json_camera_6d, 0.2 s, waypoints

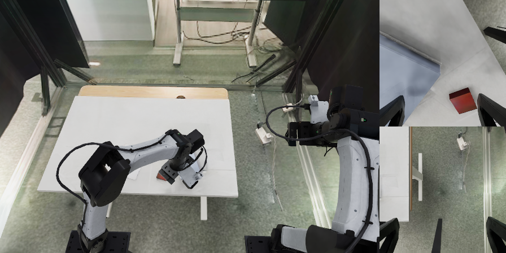R 350 32 707, -1 14 99, 100 3 1, 98. L -54 181 914, -8 52 85, -66 61 -44, 81. Camera 903, 1 -57 -82
{"right": {"position": [0.350, 0.032, 0.707], "rotation": [0.024, -0.990, 0.139, 1.000, 0.025, 0.005], "gripper": 0.098}, "left": {"position": [-0.054, 0.181, 0.914], "rotation": [0.747, 0.597, -0.293, -0.660, 0.609, -0.440], "gripper": 0.081}}

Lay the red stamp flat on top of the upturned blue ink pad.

{"right": {"position": [0.350, 0.032, 0.707], "rotation": [0.025, -0.990, 0.140, 1.000, 0.026, 0.006], "gripper": 0.098}, "left": {"position": [-0.071, 0.175, 0.905], "rotation": [0.864, 0.402, -0.303, -0.502, 0.728, -0.467], "gripper": 0.071}}
